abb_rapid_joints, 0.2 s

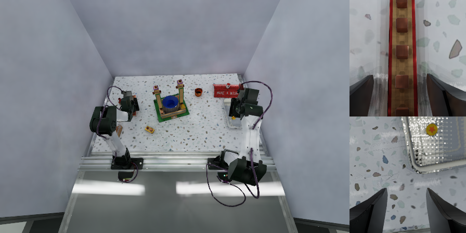R joints -15 58 62 -56 -5 -6, 243 -356 204, 63 -9 -77, -14 -99 1, 42. L joints 1 105 39 35 -8 -2, 434 333 24, 86 16 -49, 17 -99 -2, 57. Camera -208 -47 932, 51 5 -86, 1 -100 -5
T_ROB_R: MoveAbsJ [-15.1,58.1,62.5,-55.6,-4.5,-6.0], vmax, fine, tool0;
T_ROB_R: g_MoveTo 42.5;
T_ROB_L: MoveAbsJ [0.8,104.8,39.5,34.7,-8.4,-2.3], vmax, fine, tool0;
T_ROB_L: g_MoveTo 57.5;

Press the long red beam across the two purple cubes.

T_ROB_R: g_MoveTo 43.1;
T_ROB_L: MoveAbsJ [1.0,105.9,40.6,34.8,-7.6,-2.4], vmax, fine, tool0;
T_ROB_L: g_MoveTo 57.4;
